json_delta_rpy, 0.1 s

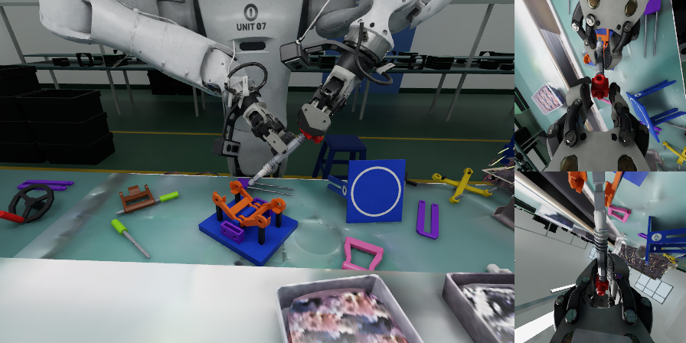R 385 74 188, 66 53 -52, -75 49 -45, 16. L 388 124 237, 11 -50 -86, -84 41 -35, 30. Camera 844 18 394, -87 0 -49, 0 100 0

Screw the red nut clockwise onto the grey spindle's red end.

{"right": {"grip": 0.00}, "left": {"rotation": {"roll": 0.1, "pitch": -2.7, "yaw": -2.9}, "grip": 0.00}}
